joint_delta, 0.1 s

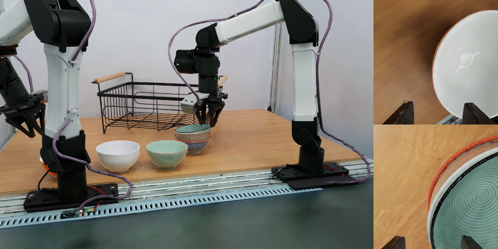R joints 51 96 76 -69 2 -79, 196 -74 110, 2 -1 -100, 77 64 1, 36. L joints 45 82 61 -80 17 74, 169 399 119, 7 -34 -94, -48 -84 27, 33. Camera -742 226 371, 94 -24 -26, -24 -97 0

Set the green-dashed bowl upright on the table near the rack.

R499502482521499493499 L500500500500500500501
